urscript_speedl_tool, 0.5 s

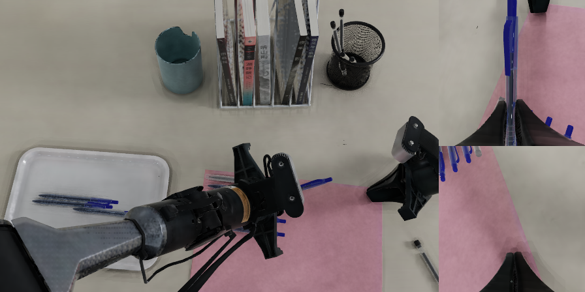R 238 839 283, -69 72 -4, 41 44 80, 0. L 76 783 263, 55 74 38, 27 27 -92, 8. Camera 853, -2 92 40, 100 2 0

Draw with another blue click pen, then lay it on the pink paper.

speedl(in_tool([-0.001, 0.000, -0.001, 0.00, 0.00, 0.00]), a=5) # right
rq_move(255) # right
speedl(in_tool([-0.074, 0.035, -0.047, -0.28, -0.57, 0.31]), a=5) # left
rq_move(255) # left
